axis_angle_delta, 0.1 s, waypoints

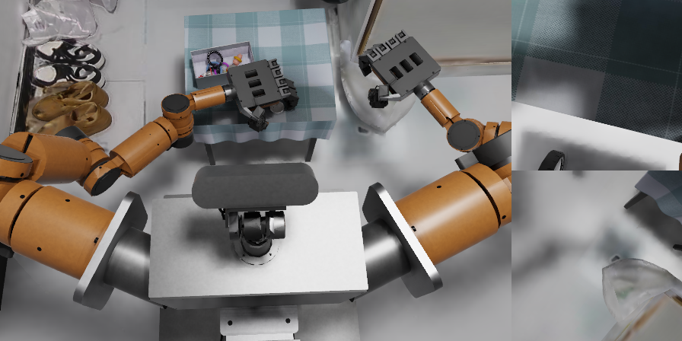R 450 -348 124, 8 8 -99, -99 9 -7, 52, tips -94 -74 149, -106 -127 153, -80 -144 151, -37 -90 43, -19 -109 35. L 415 -61 20, -12 -1 -99, 81 -57 -9, 81, tips -95 68 154, -124 151 153, -100 171 151, -37 90 42, -19 109 34. Camera -219 0 1279, 34 -1 -94, -4 -100 -1

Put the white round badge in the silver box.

right position: 0.0 0.0 0.0; rotation: -0.07 -0.83 0.55 0.6; gripper: 5.1; thumb: 0.1 -0.1 -0.1; index: 0.0 0.0 0.0; middle: -0.1 -0.1 0.0; ring: 0.0 0.0 0.0; little: 0.0 0.0 -0.1
left position: -0.7 2.2 -0.1; rotation: 0.08 -0.69 0.72 0.4; gripper: 7.9; thumb: 0.0 0.0 0.0; index: 0.0 0.0 0.0; middle: 0.0 0.0 0.0; ring: 0.0 0.0 0.0; little: 0.0 0.0 0.0
